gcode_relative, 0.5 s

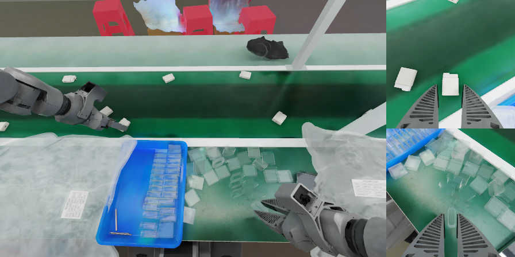R 372 -251 43, 25 27 -93, 71 -70 -1, 28. L 676 262 26, 34 -17 -93, -46 -89 0, 57. Camera 317 -57 585, 52 2 -85, 2 -100 -2

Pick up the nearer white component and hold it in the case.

T1 G91 G1 X0.4 Y-0.2 Z-8.1 A0.0 B0.1 C0.0 S27.7
T2 G91 G1 X-0.1 Y0.7 Z-5.5 A0.0 B0.0 C0.0 S57.3
